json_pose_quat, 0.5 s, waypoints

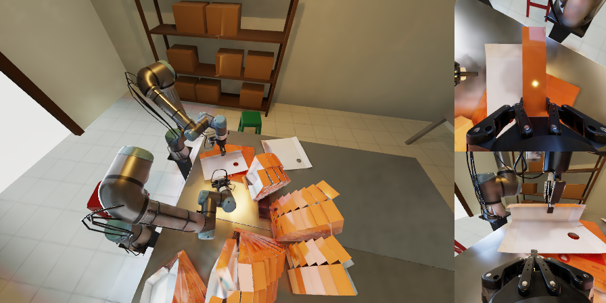R 388 122 67, -38 73 -57, 89 46 0, 0. L 362 317 115, 1 0 -100, -47 88 0, 51. Camera 543 -343 1016, -13 59 -79, 98 21 0
{"right": {"position": [0.388, 0.122, 0.067], "rotation": [0.394, -0.458, -0.759, -0.241], "gripper": 0.000}, "left": {"position": [0.362, 0.317, 0.115], "rotation": [0.003, -0.242, 0.970, -0.001], "gripper": 0.051}}

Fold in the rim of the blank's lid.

{"right": {"position": [0.387, 0.122, 0.051], "rotation": [0.395, -0.459, -0.759, -0.240]}, "left": {"position": [0.362, 0.317, 0.130], "rotation": [0.003, -0.240, 0.971, -0.001], "gripper": 0.011}}
